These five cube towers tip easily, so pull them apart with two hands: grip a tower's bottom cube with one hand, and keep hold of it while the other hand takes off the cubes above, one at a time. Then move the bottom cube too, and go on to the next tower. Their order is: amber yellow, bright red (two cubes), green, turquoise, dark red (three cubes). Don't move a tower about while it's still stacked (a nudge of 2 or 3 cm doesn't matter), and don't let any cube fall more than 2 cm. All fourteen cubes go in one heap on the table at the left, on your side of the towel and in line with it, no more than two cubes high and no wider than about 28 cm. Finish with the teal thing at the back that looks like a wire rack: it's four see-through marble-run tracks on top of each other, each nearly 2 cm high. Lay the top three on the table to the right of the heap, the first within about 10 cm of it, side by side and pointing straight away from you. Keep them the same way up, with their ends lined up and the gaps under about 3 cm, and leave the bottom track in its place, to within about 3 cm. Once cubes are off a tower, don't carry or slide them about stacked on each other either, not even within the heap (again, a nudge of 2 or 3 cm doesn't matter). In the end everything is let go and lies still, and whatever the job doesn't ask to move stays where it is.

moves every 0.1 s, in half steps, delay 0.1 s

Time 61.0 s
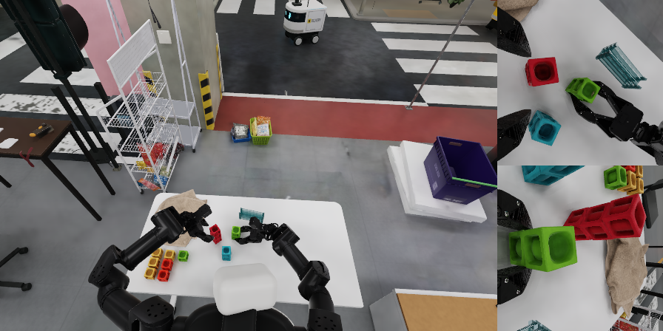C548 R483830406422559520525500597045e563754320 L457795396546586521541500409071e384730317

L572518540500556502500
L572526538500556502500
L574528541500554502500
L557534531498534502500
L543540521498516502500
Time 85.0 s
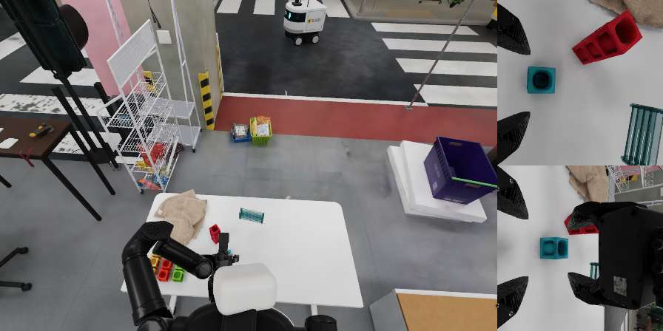C548 R471820354504538593600500496076e551779270 L474818374503587550600499497073e407708342

L490552529500502502488
L493530515500500502470
L493512507502500502474
L498502502502500502480
L496502501500500502491
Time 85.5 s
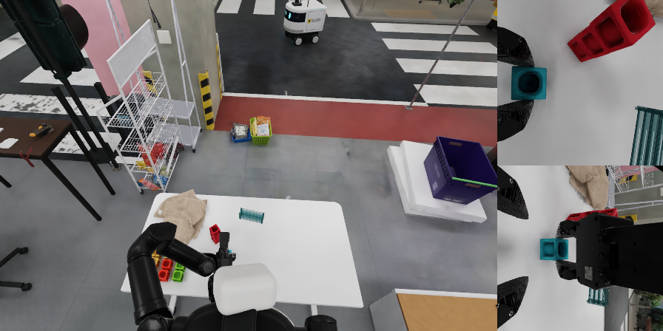C548 R471820354504538593600500496076e551779270 L474826379502586550600500496044e410712342

L496502501500500500492
L496502501500500500492
L496502499
L496502499
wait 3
L496476487
L494452477
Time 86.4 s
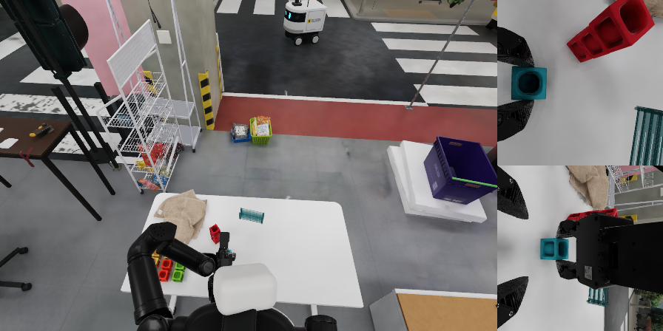C548 R471820354504538593600500496076e551779270 L473825378502587550600500496044e408711342

L472426468
L442414462
R495500526500490500500e512500502 L403434463500502500490
R492502551500478500500e529498520 L386452470
R499504581500466500500 L368466475
